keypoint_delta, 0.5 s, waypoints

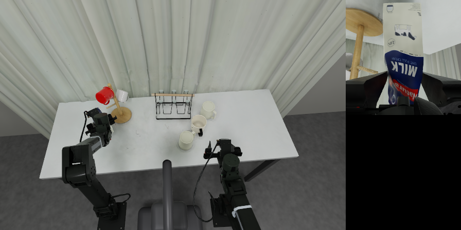R 229 869 381, -4 34 94, -100 0 -4, 83. L -398 940 541, -46 57 69, -83 0 -55, 60. Camera 1111, 1 85 53, 100 -1 0

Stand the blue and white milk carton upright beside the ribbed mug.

R500500500505500500496501500 L628496477617499573563499492
